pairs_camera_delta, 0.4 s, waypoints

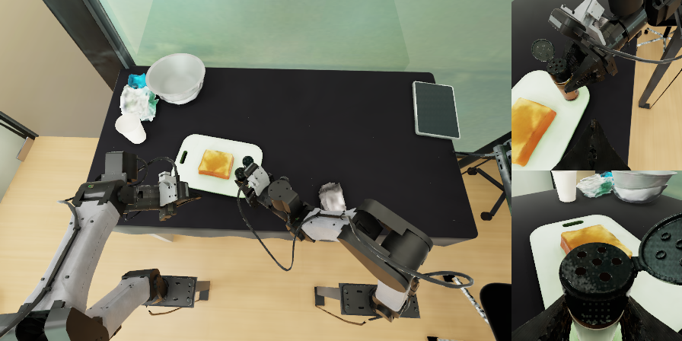R -41 25 788, -72 -45 54, 65 -70 29, 37. L -151 67 665, 85 3 53, 17 93 -32, 0. Camera 805, -1 -39 -92

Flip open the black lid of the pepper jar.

R: position x=-2 y=-6 z=+2 rotation rx=+1.0 ry=-0.5 rz=+1.3 grip=-37 | L: position x=+3 y=+11 z=-6 rotation rx=-4.3 ry=+1.2 rz=-0.3
